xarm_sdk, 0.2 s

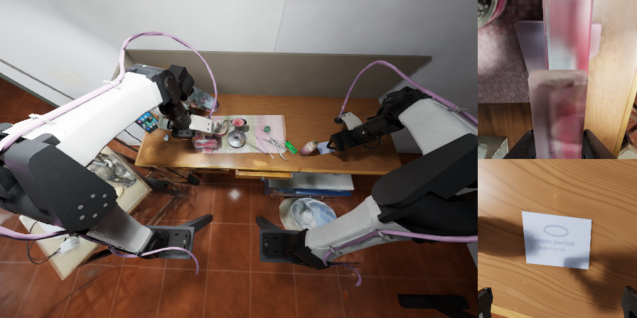R 378 -441 82, 12 6 -99, 38 -93 -1, 81. L 381 146 113, 0 1 -100, -100 -2 0, 27. Camera 136 -45 579, 31 1 -95, 3 -100 0
right.set_servo_cartesian([378.2, -441.0, 82.1, -179.5, -7.6, 22.0])
right.set_gripper_position(767)
left.set_servo_cartesian([380.7, 146.4, 112.8, -179.7, 0.3, -88.9])
left.set_gripper_position(259)

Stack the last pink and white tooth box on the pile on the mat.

right.set_servo_cartesian([378.4, -441.2, 82.4, -179.6, -7.6, 22.1])
right.set_gripper_position(777)
left.set_servo_cartesian([380.6, 119.1, 102.5, -180.7, 0.4, -88.1])
left.set_gripper_position(212)
